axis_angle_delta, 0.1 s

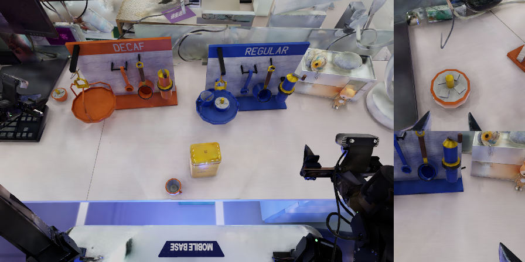R 235 -327 209, 91 1 -42, 1 -100 0, 87. L 473 511 71, 80 -35 -49, -40 -92 2, 31. Camera 0 -5 716, 48 -2 -88, 1 -100 2

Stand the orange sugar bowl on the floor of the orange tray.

right position: 0.0 0.0 0.0; gripper: 8.7
left position: 0.8 0.8 0.9; rotation: 0.57 -0.82 0.03 3.5; gripper: 3.0
